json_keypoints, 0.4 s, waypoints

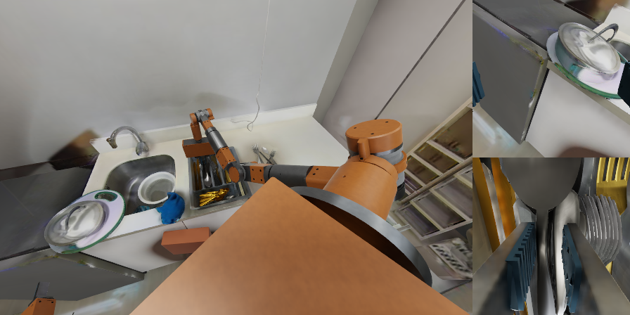R 595 -327 73, 1 -1 -100, -57 -82 0, 17. L 467 383 146, 93 -1 -36, 9 -96 27, 88. Base. Head -45 48. Camera 41 -42 755, 48 -47 -74, -71 -71 -1
{"right": {"points": [592.9, -326.5, 192.5, 605.1, -312.0, 72.6, 584.0, -342.8, 72.5]}, "left": {"points": [355.2, 384.1, 189.4, 472.0, 330.9, 160.5, 461.9, 434.3, 131.1]}, "base": [0.0, 0.0, 0.000], "head": [-0.786, 0.838]}

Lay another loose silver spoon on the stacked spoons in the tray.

{"right": {"points": [585.8, -332.8, 225.8, 597.4, -319.2, 105.9, 577.5, -348.4, 105.8]}, "left": {"points": [355.9, 383.6, 188.9, 472.7, 330.6, 159.7, 462.6, 434.1, 130.7]}, "head": [-0.783, 0.835]}
